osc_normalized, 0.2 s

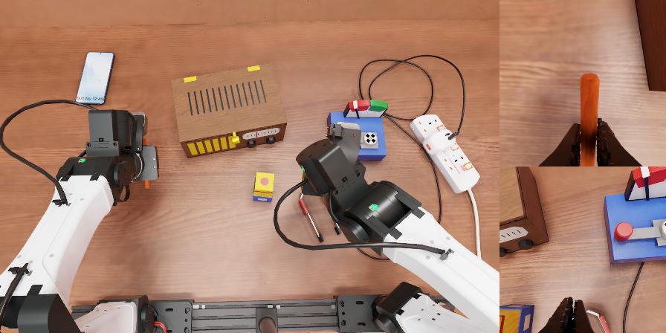R 287 -121 152, 63 -3 -78, -12 -99 -6, 0. L 328 250 91, 44 1 -90, 1 -100 0, 10. Camera 65 30 792, 32 -1 -95, -3 -100 0

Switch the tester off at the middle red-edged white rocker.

[0.042, -0.326, 0.036, 0.045, 0.126, -0.104, 1.00, -0.096, 0.015, -0.121, 0.006, 0.339, 0.002, 0.92]
